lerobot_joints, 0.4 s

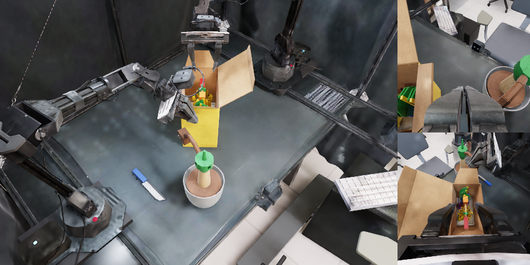R joints -26 -4 10 47 71 -81, 37 -55 275, -52 54 -67, 72 69 0, 50. L joints 12 -11 26 -47 62 83, -72 96 237, -60 -41 -69, -58 81 2, 0. Camera -510 512 918, 45 -44 -78, -71 -71 0
{"right_j1.pos": -25.7, "right_j2.pos": -4.4, "right_j3.pos": 10.2, "right_j4.pos": 47.4, "right_j5.pos": 71.0, "right_j6.pos": -81.1, "right_grip.pos": 80, "left_j1.pos": 11.9, "left_j2.pos": -11.3, "left_j3.pos": 26.2, "left_j4.pos": -47.1, "left_j5.pos": 61.6, "left_j6.pos": 82.6, "left_grip.pos": 0}

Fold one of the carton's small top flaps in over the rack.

{"right_j1.pos": -25.7, "right_j2.pos": -4.4, "right_j3.pos": 10.2, "right_j4.pos": 47.4, "right_j5.pos": 71.0, "right_j6.pos": -81.1, "right_grip.pos": 80, "left_j1.pos": 11.4, "left_j2.pos": -11.2, "left_j3.pos": 25.7, "left_j4.pos": -47.2, "left_j5.pos": 61.5, "left_j6.pos": 82.9, "left_grip.pos": 0}
